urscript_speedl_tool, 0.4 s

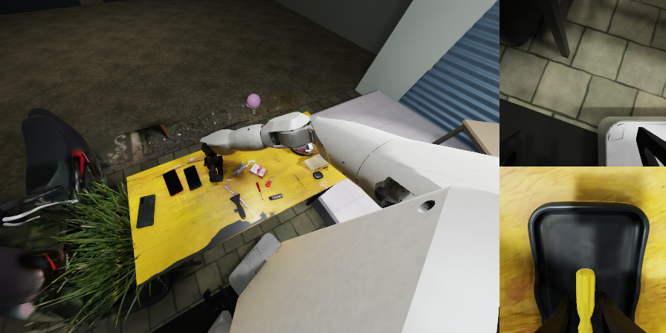R -202 804 442, 2 99 -14, -99 0 -12, 22. L -217 1199 -215, -42 82 40, 70 1 71, 89. Base. Head -45 60. Camera 825, 0 86 50, 100 -1 0

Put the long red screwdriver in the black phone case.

speedl(in_tool([0.034, -0.001, -0.022, 0.03, 0.02, -0.03]), a=5) # right
rq_move(196) # right
speedl(in_tool([0.000, 0.000, 0.000, 0.00, 0.00, 0.00]), a=5) # left
rq_move(2) # left
set_base([0.000, 0.000, 0.000])
set_head([0.00, 0.00])
